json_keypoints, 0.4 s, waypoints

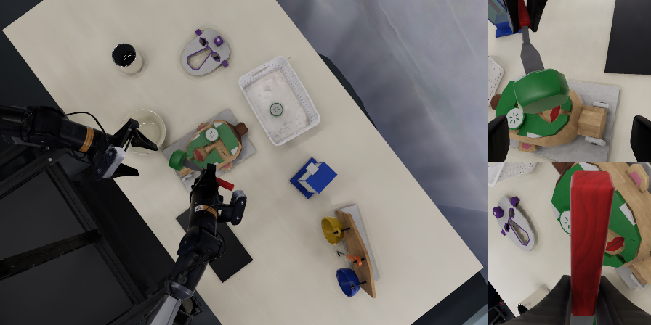R 284 -71 207, 34 51 -79, -65 -48 -59, 13. L 191 49 236, 40 -63 -66, -91 -20 -37, 75. Camera 348 -131 1175, 3 3 -100, 80 -60 0
{"right": {"points": [242.4, -132.1, 302.1, 294.5, -63.2, 217.2, 272.7, -79.1, 197.5]}, "left": {"points": [142.6, 124.5, 315.2, 148.0, 39.3, 218.5, 234.0, 58.0, 253.2]}}

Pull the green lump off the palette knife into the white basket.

{"right": {"points": [225.5, -145.9, 292.7, 260.6, -72.8, 203.6, 244.0, -78.8, 194.4]}, "left": {"points": [142.6, 124.5, 315.3, 147.9, 39.2, 218.6, 234.2, 58.0, 253.4]}}
